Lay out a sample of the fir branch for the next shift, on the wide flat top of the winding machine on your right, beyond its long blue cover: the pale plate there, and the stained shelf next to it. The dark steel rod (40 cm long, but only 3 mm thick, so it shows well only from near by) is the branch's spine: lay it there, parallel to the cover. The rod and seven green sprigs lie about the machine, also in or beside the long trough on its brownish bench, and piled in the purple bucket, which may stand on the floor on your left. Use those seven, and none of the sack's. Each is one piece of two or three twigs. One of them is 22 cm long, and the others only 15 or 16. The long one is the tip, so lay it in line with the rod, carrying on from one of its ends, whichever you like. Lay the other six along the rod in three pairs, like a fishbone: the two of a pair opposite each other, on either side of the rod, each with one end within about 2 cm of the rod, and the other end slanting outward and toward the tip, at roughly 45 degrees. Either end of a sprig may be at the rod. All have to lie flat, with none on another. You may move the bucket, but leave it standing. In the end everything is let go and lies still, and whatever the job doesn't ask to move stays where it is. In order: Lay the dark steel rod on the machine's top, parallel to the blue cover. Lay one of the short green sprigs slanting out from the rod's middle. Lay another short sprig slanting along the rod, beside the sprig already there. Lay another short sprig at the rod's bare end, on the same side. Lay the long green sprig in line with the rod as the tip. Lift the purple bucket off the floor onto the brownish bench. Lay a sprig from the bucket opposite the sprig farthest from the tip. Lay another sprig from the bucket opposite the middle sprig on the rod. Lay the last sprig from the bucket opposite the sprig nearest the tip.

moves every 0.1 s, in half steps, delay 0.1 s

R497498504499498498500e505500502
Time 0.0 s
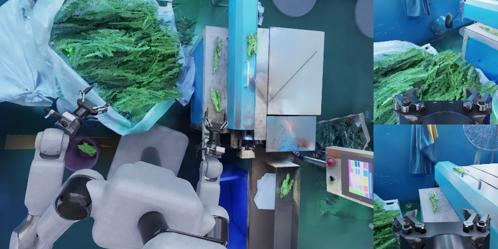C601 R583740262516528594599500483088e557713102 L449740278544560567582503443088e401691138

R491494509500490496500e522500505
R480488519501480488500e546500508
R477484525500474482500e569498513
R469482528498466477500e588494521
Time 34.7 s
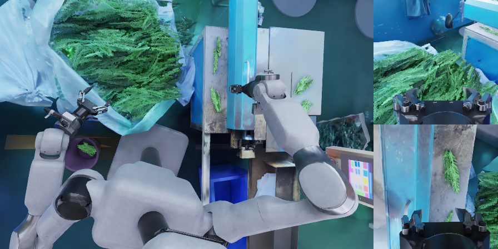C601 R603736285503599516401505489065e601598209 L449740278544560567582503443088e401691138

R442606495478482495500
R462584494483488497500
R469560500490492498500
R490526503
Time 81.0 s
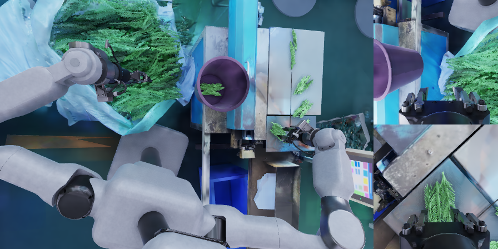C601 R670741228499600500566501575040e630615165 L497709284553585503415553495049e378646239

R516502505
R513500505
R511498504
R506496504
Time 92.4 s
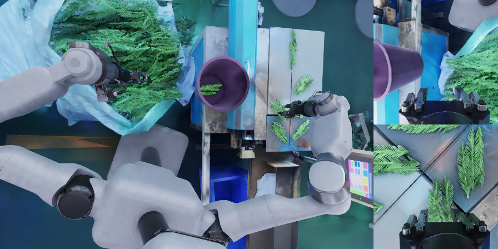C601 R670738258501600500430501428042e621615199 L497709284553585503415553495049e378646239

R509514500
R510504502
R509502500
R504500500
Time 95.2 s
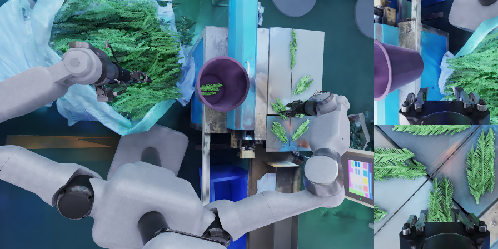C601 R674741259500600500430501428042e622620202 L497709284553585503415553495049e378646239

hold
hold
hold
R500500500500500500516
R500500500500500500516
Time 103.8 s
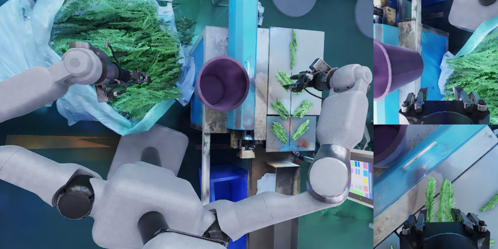C601 R658714289498599512564493576044e618615204 L497709284553585503415553495049e378646239

R555610500500520500490
R540602500500512500490
R523574502502506499490
R509554500
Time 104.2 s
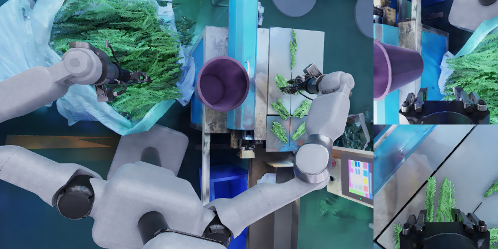C601 R668735289499599512574492567044e620630210 L497709284553585503415553495049e378646239

R505526502
R510514497
R512504501
R510502502
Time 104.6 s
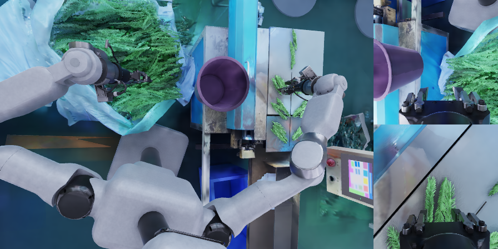C601 R670741289500599513574492567044e620635211 L497709284553585503415553495049e378646239

R505500502
R503498501
R501500502
hold
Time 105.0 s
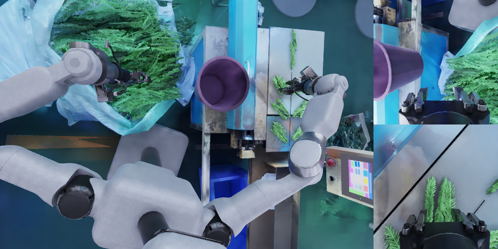C601 R671741289500599513574492567044e620636212 L497709284553585503415553495049e378646239

hold
hold
R500498500500500500515
R500498500500500500515
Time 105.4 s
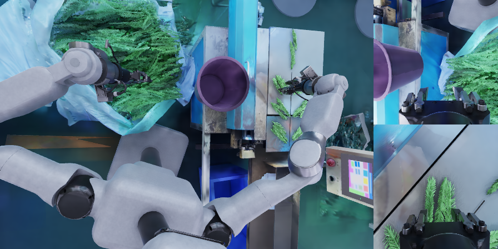C601 R671741289500599513574492567044e620636212 L497709284553585503415553495049e378646239

R500500500500500500513
hold
hold
hold
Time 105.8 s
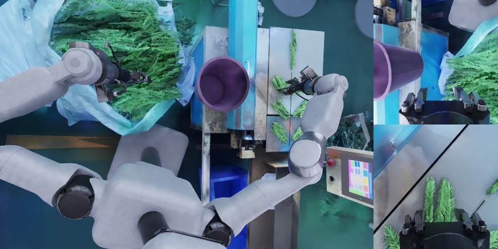C601 R671741289500599513574492567058e620635211 L497709284553585503415553495049e378646239

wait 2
R500476500
R500454500
R502422486495496494500
R502406468491492487500
R499400458483484470500
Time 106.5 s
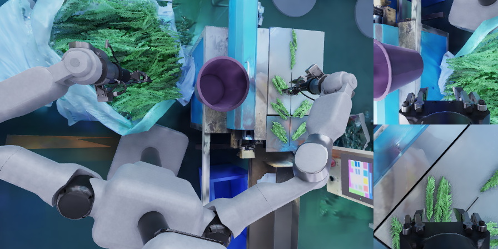C601 R671730288503599510572491568058e619627209 L497709284553585503415553495049e378646239

R496408446475478459500
R484416445475474454500
R489422441478472451500
R488426435481476452500
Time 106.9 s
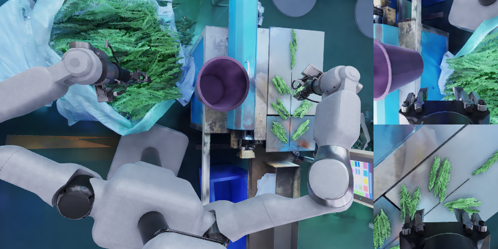C601 R673710278534594499557481580058e612605203 L497709284553585503415553495049e378646239

R486428435485480456500
R489442445490486470500
R492458457493490481500
R498480477496496491500
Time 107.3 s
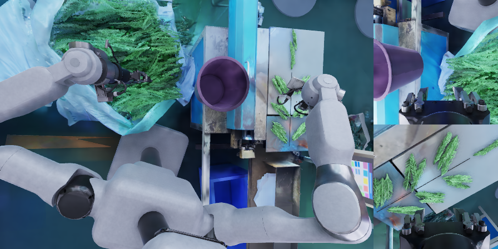C601 R672695267559581497540475588058e604590195 L497709284553585503415553495049e378646239

R497496490
R500502496
R500502496
hold
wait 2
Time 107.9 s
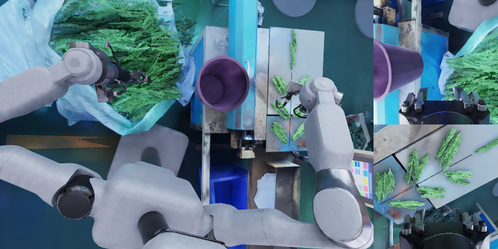C601 R671694265561580496538475589058e602587194 L497709284553585503415553495049e378646239

hold
hold
hold
hold
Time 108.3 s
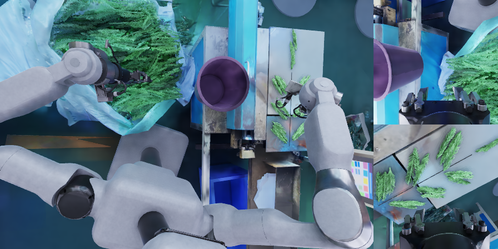C601 R671694265561579496538475589058e602587194 L497709284553585503415553495049e378646239

hold
hold
hold
hold
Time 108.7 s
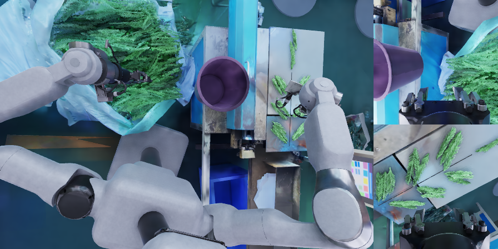C601 R671694265561579496538475589058e602587194 L497709284553585503415553495049e378646239

hold
hold
hold
hold
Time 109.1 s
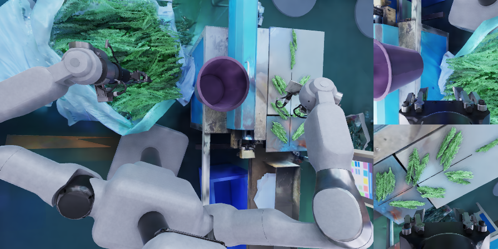C601 R671694265561579496538475589058e602587194 L497709284553585503415553495049e378646239

done
